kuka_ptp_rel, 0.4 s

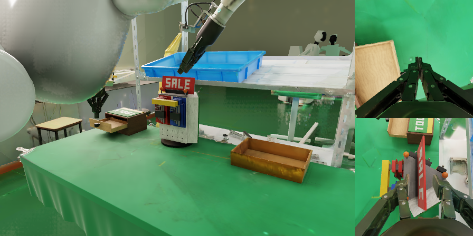R joints 136 -66 -93 35 -46 -91 16, 462 -29 326, 0 62 -79, 100 1 1, 42. L joints -126 39 98 -77 75 95 -11, 276 309 127, -22 -12 -97, -95 24 18, 0. Camera -435 -534 422, 82 49 -28, 51 -86 0

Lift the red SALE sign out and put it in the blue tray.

R: PTP_REL {A1 -0.02, A2 -0.08, A3 0.05, A4 -0.20, A5 -0.03, A6 -0.04, A7 0.00}
R: GRIP(42.2)
L: PTP_REL {A1 -4.16, A2 7.80, A3 12.94, A4 -2.08, A5 -0.41, A6 -3.93, A7 -12.80}
